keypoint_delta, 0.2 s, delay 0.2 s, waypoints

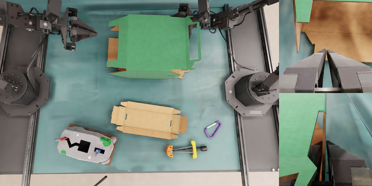R 121 608 416, -100 9 0, 0 -4 100, 2. L -168 578 351, 93 36 3, 3 -1 -100, 0. Camera 681, 2 98 19, 100 -2 0

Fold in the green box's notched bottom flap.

R498501500500500504500501495 L520466522489524506489523506
